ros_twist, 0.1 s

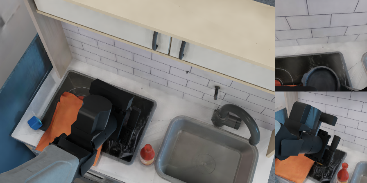R 391 -36 26, 80 -8 -60, -10 -99 0, 74. Camera 116 -203 845, 40 17 -90, 38 -92 0

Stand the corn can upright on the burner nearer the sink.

twist: {linear: {x: -0.061, y: 0.010, z: 0.140}, angular: {x: 0.00, y: 0.00, z: 0.00}}
gripper: {position: 0.074}
